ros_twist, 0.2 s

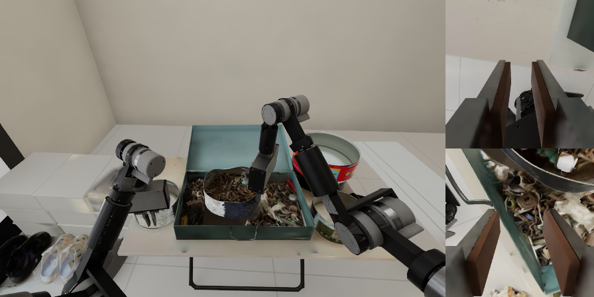R 606 -119 200, 0 0 -100, 90 -44 0, 27. L 553 236 128, 0 0 -100, 14 -99 0, 13. Base. Camera 130 -2 732, 81 1 -59, 0 -100 0

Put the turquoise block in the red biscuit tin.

right_twist: {linear: {x: 0.000, y: 0.000, z: 0.000}, angular: {x: 0.00, y: 0.00, z: 0.00}}
right_gripper: {position: 0.027}
left_twist: {linear: {x: 0.000, y: 0.000, z: 0.000}, angular: {x: 0.00, y: 0.00, z: 0.00}}
left_gripper: {position: 0.012}
cmd_vel: {linear: {x: 0.048, y: 0.007}, angular: {z: 0.00}}
